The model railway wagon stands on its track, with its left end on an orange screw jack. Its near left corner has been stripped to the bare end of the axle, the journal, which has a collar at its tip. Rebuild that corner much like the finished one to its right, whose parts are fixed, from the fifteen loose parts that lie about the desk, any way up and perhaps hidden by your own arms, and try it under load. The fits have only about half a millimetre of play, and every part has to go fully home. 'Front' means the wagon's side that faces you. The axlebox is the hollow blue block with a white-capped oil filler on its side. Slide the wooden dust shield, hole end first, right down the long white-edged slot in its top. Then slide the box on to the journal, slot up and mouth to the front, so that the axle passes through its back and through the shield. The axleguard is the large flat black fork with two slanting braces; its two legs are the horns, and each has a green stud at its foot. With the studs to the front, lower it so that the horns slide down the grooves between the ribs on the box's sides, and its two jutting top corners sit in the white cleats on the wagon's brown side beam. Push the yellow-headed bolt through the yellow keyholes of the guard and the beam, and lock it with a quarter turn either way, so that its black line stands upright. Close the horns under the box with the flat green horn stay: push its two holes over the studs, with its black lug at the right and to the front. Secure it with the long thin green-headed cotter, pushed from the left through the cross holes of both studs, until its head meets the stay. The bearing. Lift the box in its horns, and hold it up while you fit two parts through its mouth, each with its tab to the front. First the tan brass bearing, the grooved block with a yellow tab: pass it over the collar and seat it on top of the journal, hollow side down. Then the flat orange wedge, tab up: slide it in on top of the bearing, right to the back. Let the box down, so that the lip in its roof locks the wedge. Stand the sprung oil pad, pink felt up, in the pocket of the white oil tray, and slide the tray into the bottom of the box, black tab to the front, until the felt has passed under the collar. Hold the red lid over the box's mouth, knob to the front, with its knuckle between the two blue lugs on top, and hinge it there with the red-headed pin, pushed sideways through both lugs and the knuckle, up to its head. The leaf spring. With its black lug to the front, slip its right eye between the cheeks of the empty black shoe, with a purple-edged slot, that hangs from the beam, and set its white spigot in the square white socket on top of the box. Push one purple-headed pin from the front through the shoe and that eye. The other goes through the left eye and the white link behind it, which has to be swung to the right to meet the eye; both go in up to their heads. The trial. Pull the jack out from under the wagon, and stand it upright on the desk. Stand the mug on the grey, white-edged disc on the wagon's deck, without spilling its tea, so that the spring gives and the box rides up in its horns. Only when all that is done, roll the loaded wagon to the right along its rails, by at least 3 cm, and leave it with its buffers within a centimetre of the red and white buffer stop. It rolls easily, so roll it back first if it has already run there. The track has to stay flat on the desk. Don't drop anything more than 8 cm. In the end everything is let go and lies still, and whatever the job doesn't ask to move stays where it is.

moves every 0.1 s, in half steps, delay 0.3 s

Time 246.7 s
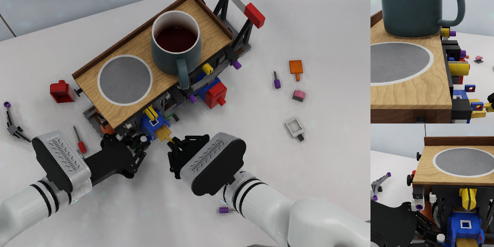C573 R490714305445562556571501570006e588653251 L479719308568548555563500422011e424649219

R493502503500510500496
R493500503500510500496
R493502505500506500496
R490502510e487494524
R490500512e490488533
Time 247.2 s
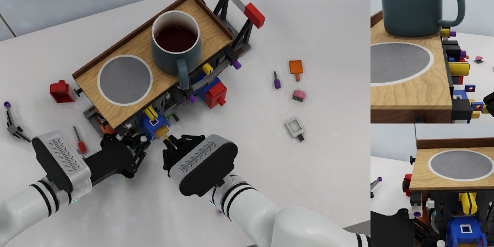C573 R488713307450562561577500563006e583656249 L479719308568547555563500422011e424649219

R489498514
R490500512
R490500512
R495500507
Re498494512
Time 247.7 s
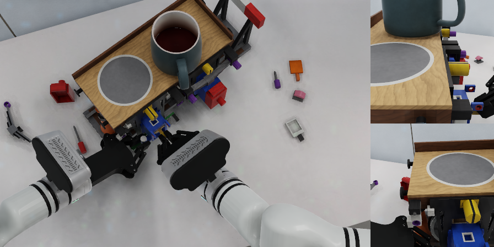C573 R486714309451562561578500562006e579655252 L479719308568548555563500422011e424649219

Re498496510
hold
hold
hold
R500502500
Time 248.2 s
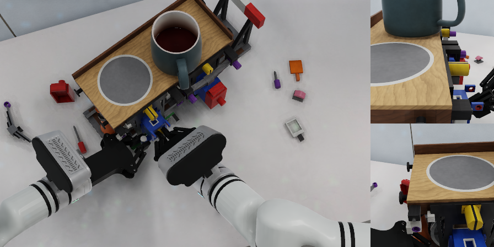C573 R485713310451562561579500562006e578655254 L479719308568548555563500422011e424649219

R500504500504500503496
R500504500505500505496
R500504500505500505496
R500504500506500503496e502500498
R500504500506500503496e502498502
R502500500
R503500496
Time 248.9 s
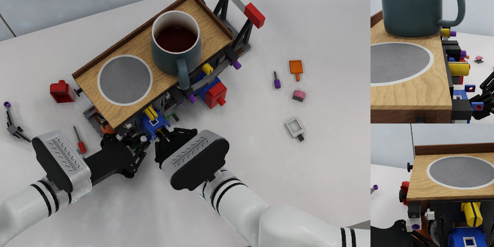C573 R485714310449559563578501562006e579655252 L479719308568548556563500422011e424649219

R503500496498500500496
R500498498494502497496
R500498500494502497496
R500500500494500497495e495486529
R500500500495500495495e494484531
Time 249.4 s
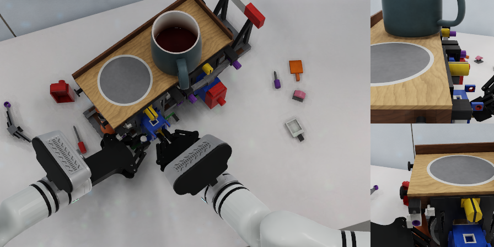C573 R485715310449558564578500562006e580655252 L479719308568548555563500422011e424649219

R500498500495500495495
hold
hold
hold
hold
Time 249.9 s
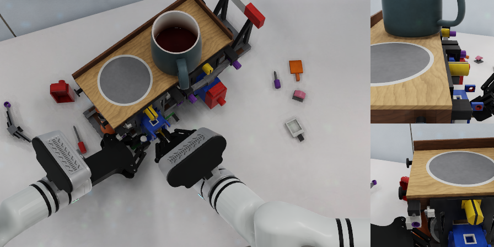C573 R485715310452562561579500562006e578653257 L479719308568548555563500422011e424649219

R500500500500500500514
R500500500500500500507
hold
hold
hold
hold
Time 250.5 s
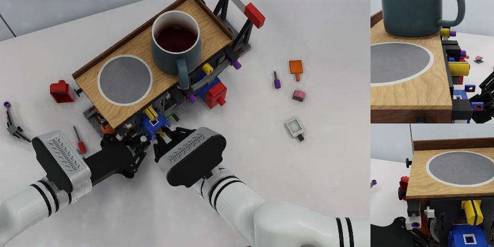C573 R485715310452563561579500562014e578652258 L479719308568548555563500422011e424649219

hold
R508490489
R518480479
R550480485500506500500
R576484494498514498500
R605504515496524497500
R616518534494530497500
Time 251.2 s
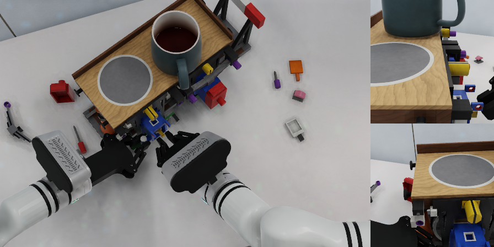C573 R488712307451562561579501562013e581652257 L479719308568548555563500422011e424649219

R627524542495534495500
R619520536494532497500
R619522536494530497500
R621522537494532497500e538494462
R617522536494530497500e531496463
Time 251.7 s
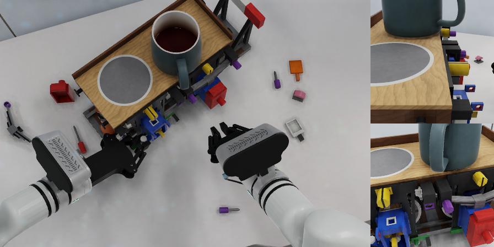C573 R514713313467565568591501542013e593651251 L479719308568548555563500422011e424649219

R615524529494530497500
R601520527494526497500
R585518524494522499500
R561512520496516499500
R546510513498512498500
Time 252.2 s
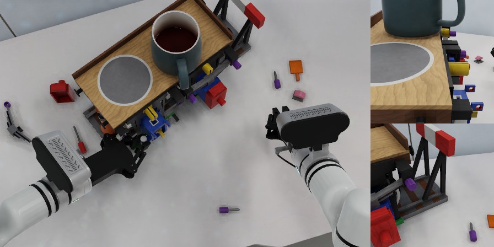C573 R543718323488569572599500516013e601649244 L479719308568548555563500422011e424649219

R522506504
R508504499
hold
hold
R502506525500500500512
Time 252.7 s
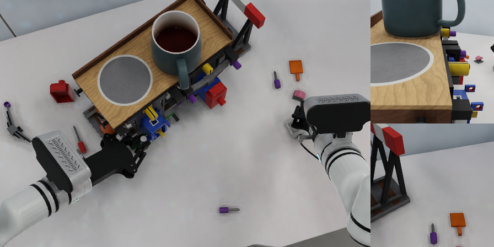C573 R555720326497570571600499505013e604647244 L479719308568548555563500422011e424649219

R499512549500500500512
R494516568500500502508
R490522573
R490524555
R488524532
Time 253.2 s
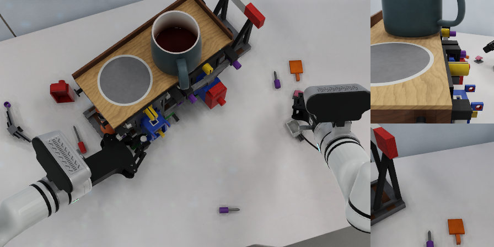C573 R556721331497571571600499505023e603647247 L479719308568548555563500422011e424649219

R491522517
R494518513
R494518511
R494518511
R495508507
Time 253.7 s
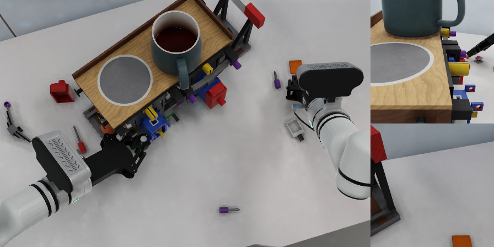C573 R555728342497571570600500505024e597647254 L479719308568548555563500422011e424649219

R495500503
hold
hold
R498504500500500500476
R498506500500500500476
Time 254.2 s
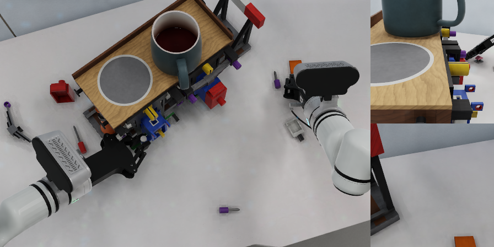C573 R555731344497571571600500505024e594648255 L479719308568548555563500422011e424649219

R498504500500500500488
hold
R498482500
R498462500
R489440482500492498496
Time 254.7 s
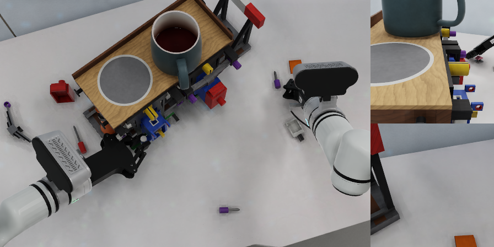C573 R555731344497571571600500505005e595648255 L479719308568548555563500422011e424649219

R481428462500486498496
R465434435498478500496
R456442417498474498496
R443452410498470498496
R434456415498470498496
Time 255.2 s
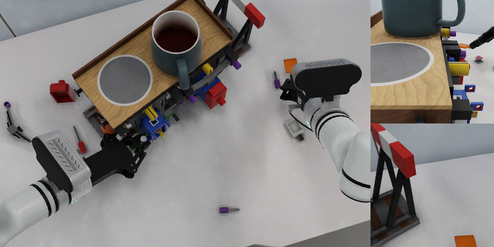C573 R549719338490571570599501513005e600644255 L479719308568548555563500422011e424649219

R423464421498468498496
R413474423500466500496e491512496
R403486431502466500496e476522498
R394496434500466502496
R388504447502466502496
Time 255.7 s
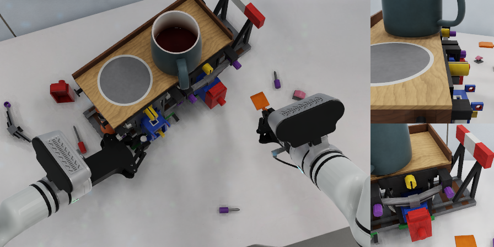C573 R531707316472572563591499541005e605641254 L479719308568548555563500422011e424649219

R384512454504466503496
R398518469504472503496
R410514481502476502496
R438510503502486502496
R458506519e472506511
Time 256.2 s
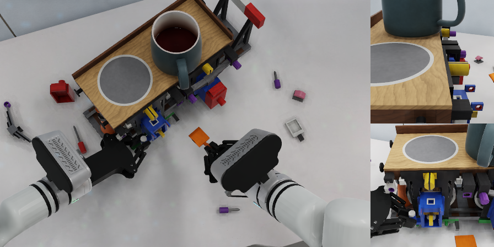C573 R504709301454571553575500566005e596646257 L479719308568548555563500422011e424649219

R483504515
R491500502
hold
hold
hold
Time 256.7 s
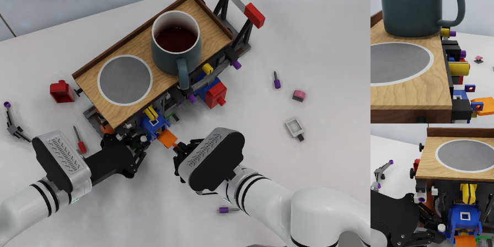C573 R493712302449570550570500572005e588648260 L479719308568548555563500422011e424649219

R497500504500502498496
R495502507498506498496
R492502509
R493500507
R499500506
R501500504
R501500506
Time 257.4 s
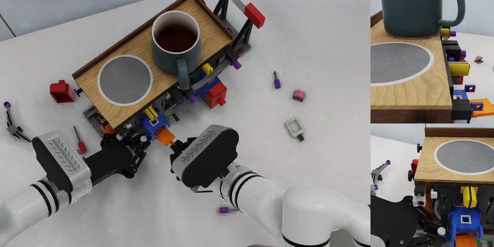C573 R492712304451571550571500570005e586648261 L479719308568548555563500422011e424649219

R499500508
R497500506500502498496
R495500505500504498496
R497500504
hold
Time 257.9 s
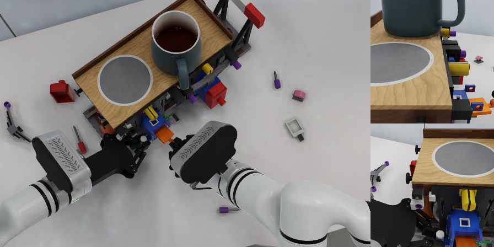C573 R491712305451571550572500570005e585648262 L479719308568548555563500422011e424649219

hold
hold
R497500504500506500496
R493500505500512500496
R489500504502514500496
R489500504502514500496
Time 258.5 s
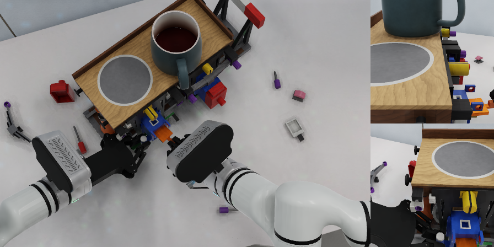C573 R490712305453572551573500568005e583649262 L479719308568548555563500422011e424649219

R488500508500508500496
R488500510
R490500512
R490500512e490488523
R489500514e487486524
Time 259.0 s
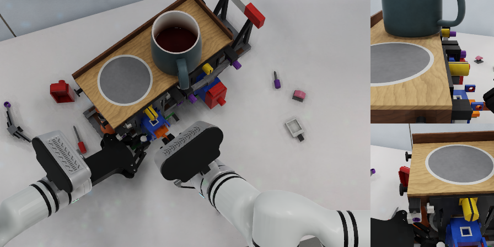C573 R488712307458571556579499561005e576652260 L479719308568547555563500422011e424649219

R489500514
R493500507
hold
hold
hold
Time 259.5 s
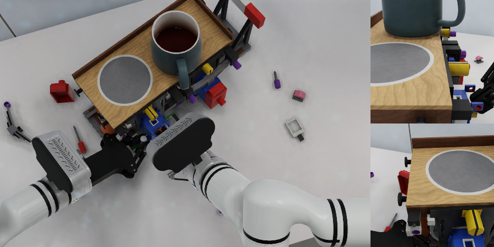C573 R486712310458571556579499561005e574650263 L479719308568547555563500422011e424649219

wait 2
L500502500
L500506500
L500506498
L500504498
L500504498
L500504498
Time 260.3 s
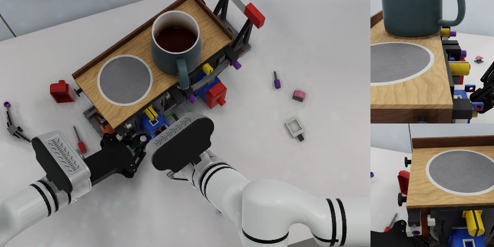C573 R485712310458571556579499561005e573650263 L479719308568547556563500422011e424649219

L500504498
L500504498
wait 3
R500498502500500500514 L500502500500500502514
R500498502500500500508 L500502500500500502510
R500500500500500500505 L500500500502500500508
L499496504
L499496504
L499496504
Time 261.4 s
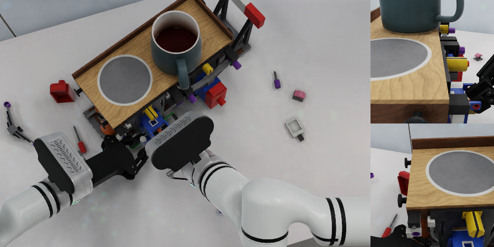C573 R485712310458571556579499561013e573650263 L479720307568548555563500422020e424649219

L500496502
hold
R512500488 L489496494
R523500474 L480490488
R553504475500500502500 L473486481
R579506482502498502500 L468484476
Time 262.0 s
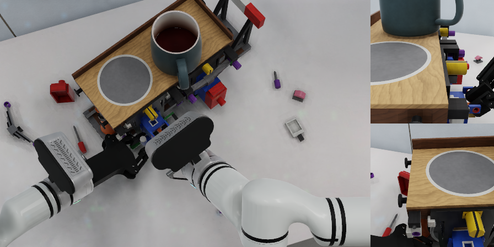C573 R485712310458571556579499561013e575649263 L479719307568547556563501422020e424649218

R608512508504494501500 L468488478
R619514526504490503500 L473492483
R631516539504490503500 L486496489
R630516536504490501500 L495500493
R630516536506490501500 L501502496
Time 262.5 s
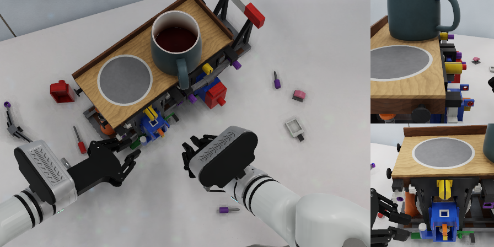C573 R501713306452569554576501565013e592646258 L473715303568547556563501423020e418647212

R628514534506488503500
R629516530504488503500
R625516529504490501500
R619516526502490502500
R612514523501488504500
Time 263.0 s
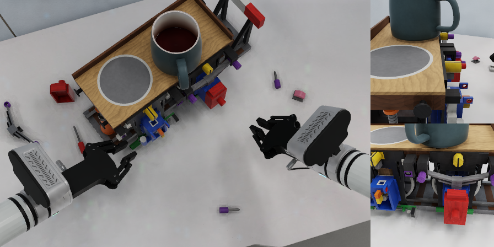C573 R532716315444565552568500573013e616632250 L472715302568547556563501423020e417647211

R596510522504490503500
R578510519504492503500
R550506513501492504500
R534500512501496504500
R511496508
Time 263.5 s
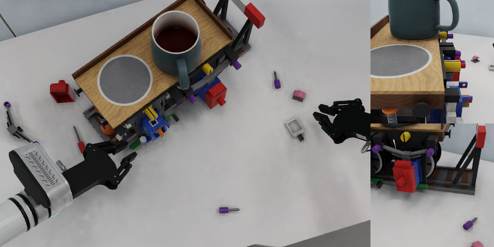C573 R561720322438562548561499579013e619629246 L472715302568547556563501422020e417647211

hold
R495498503
hold
hold
hold
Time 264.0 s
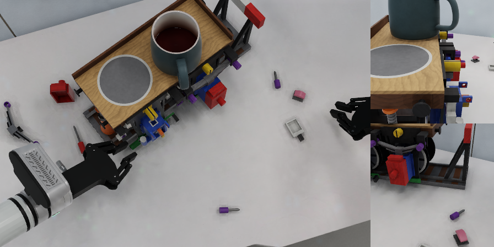C573 R568721324436561547559500581013e617631248 L472715302568547556563501422020e417647211

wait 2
R479502514500500500517
R460506529500500500517
R440510540500502500511
R435516545
R447522533
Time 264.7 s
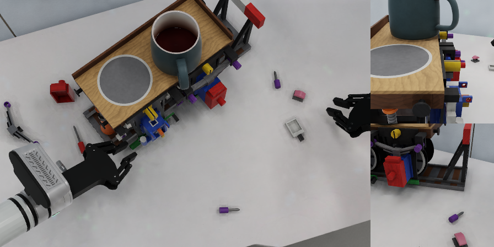C573 R567721325436561547559500581019e616631249 L472715302568547556563501422020e417647211

R467526522
R480526510
R480518507
R485518505
R487518506
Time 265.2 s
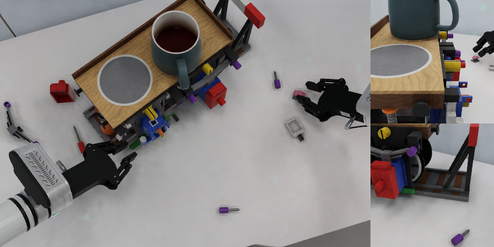C573 R555725334437561548560499580029e608636257 L472715302568547556563501422020e417647211

R489510502
R494502501
hold
hold
hold
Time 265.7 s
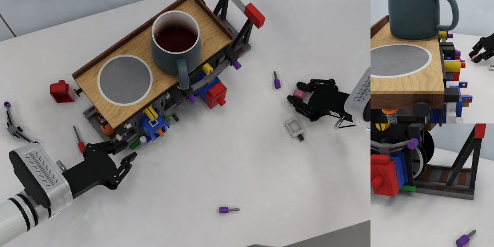C573 R551729336436561548560500580029e602640259 L472715302568547556563501422020e417647211

hold
R500500500500500500476
R500500500500500500476
R500500500500500500487
hold
hold
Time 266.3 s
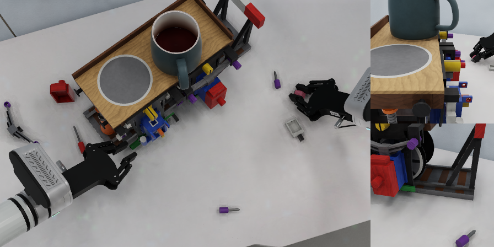C573 R551729336436561548560500580015e602640259 L472715302568547556563501422020e417647211

hold
R500476498
R498454498502502500490
R505460474511524498490
R512482470511528496490
R511490443511542498490
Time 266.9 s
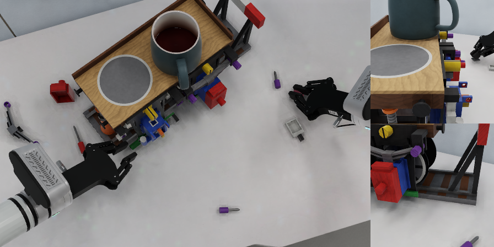C573 R549726336436560548560500580011e604639256 L472715302568547556563501422020e417647211

R506492444521556496490
R491510417518558501490
R500536443508540503490
R493544470501518506490
R498526491500506502490
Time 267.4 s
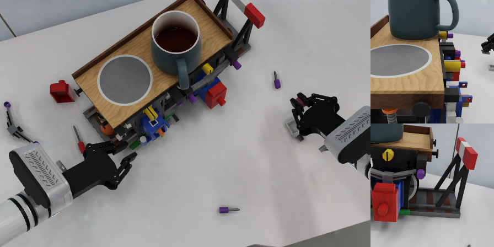C573 R549718328454552572579486560011e610646229 L472715302568547556563501422020e417647211

R493508495
hold
hold
hold
R502500500504498501490
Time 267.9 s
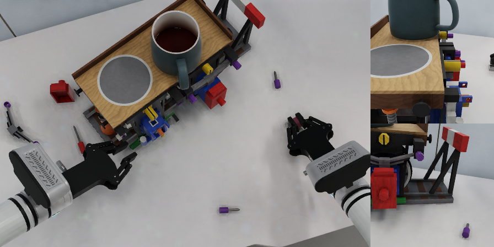C573 R549725321468548581589486544011e590656210 L472715302568547556563501422020e417647211

R502500500506496503490
R501502496506496503490
R500498500508496501490
R496504499506498503490
R498508500
R496504497
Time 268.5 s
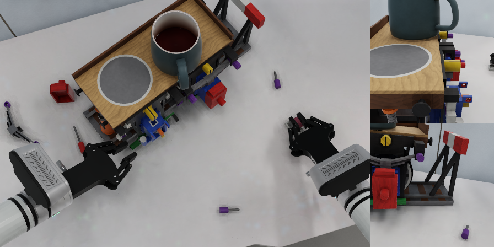C573 R549725321465545582588485545011e588656210 L472715302568547556563501422020e417647211

R496500497
R497500495
R499500494
R500502498
R500502502
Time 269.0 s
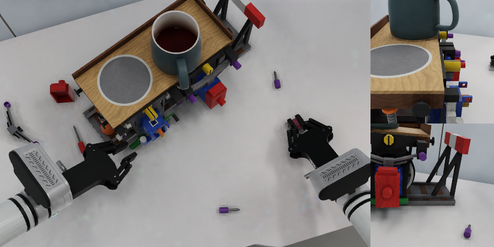C573 R549726320465544583588485545011e586657210 L472715302568547556563501422020e417647211

hold
hold
hold
hold
hold
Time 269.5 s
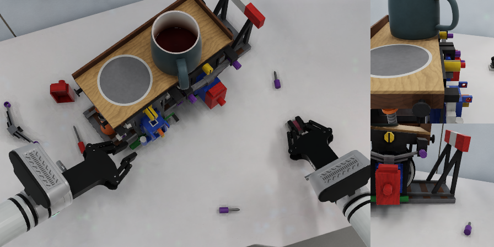C573 R549727320465544583588485545011e586657209 L472715302568547556563501422020e417647211

hold
R500500500502498500514 L495506481502496498500
R500500500502500500508 L493512460505492495500
R498500500500500500505 L484522432506486491500
L483526414508480487500
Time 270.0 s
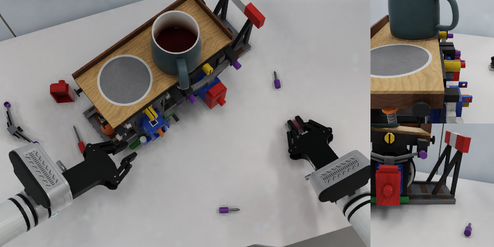C573 R549727320464543583588485546012e586657209 L472715301568547556563501423020e417648209

R505486495 L484528412507480485500
R506470491 L489524419507482485500
R520468467498500502500 L493516442506488489500
R534472447493500503500 L496512457501490492500
R552498426489502504500 L497502483501494494500
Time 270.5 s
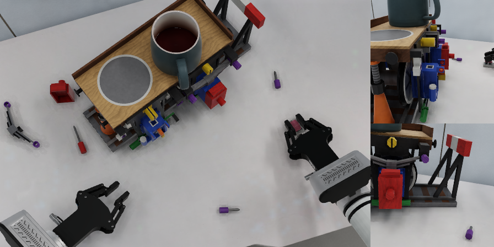C573 R548724320464542583588486546019e587656208 L468721283563537568572503431020e422654190

R559518413487500506500 L501500496
R552526418484500507500 L501496504
R543520433486500508500 L501496504
R530514451493500505500 L500496502
R523512462495500503500 L500496502
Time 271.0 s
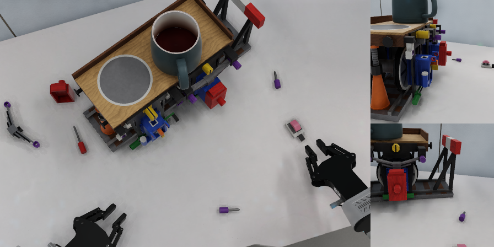C573 R557722304461547579588494547019e596648198 L467723276561533572576500435020e427656183

R512504482
R505502495
R500500498
hold
hold
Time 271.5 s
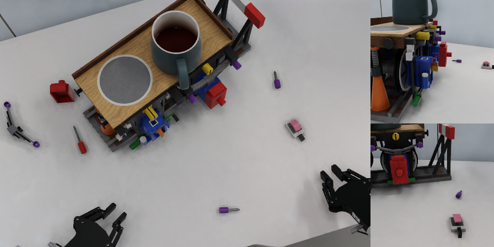C573 R563724294459550577588499547019e599643195 L467723276561533572576500435020e427656183

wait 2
R493498517500500500506
R484498534500498500506
R469494555
R463496566500496500500
R465502559
R475512548
R484520530
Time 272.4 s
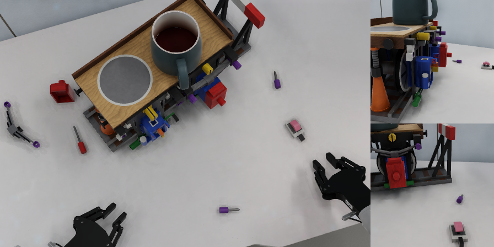C573 R560725302459550576588500548024e600646199 L467723276561533572576500435020e427656183

R488514520
R490512512
R490512512
R490512512
R492512513
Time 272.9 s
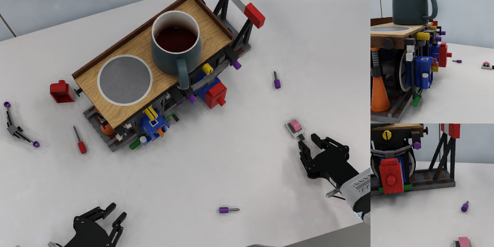C573 R555728310458550576587500549024e599650208 L467723276561533572576500435020e427656183

R492504509
R495500503
hold
hold
R498500500500498500476
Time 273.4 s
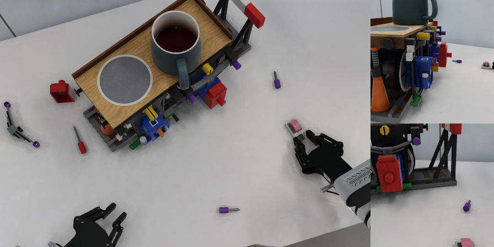C573 R554730313458550576587500549024e597652211 L467723276561533572576500435020e427656183

R498500500500498500476
R500500502500500500488
hold
hold
hold
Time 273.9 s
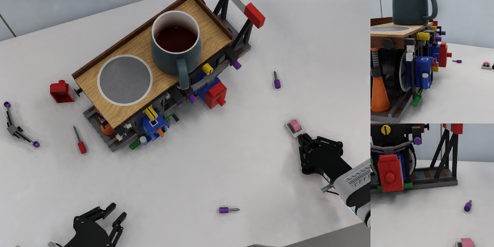C573 R553731313457550576587500549005e598652211 L467723276561533572576500435020e427656183

R500478500
R498456500
R461454489500494498496
R427466478500488498496
R395480474500484500496
R385494473500484500496
R373492472502482500496
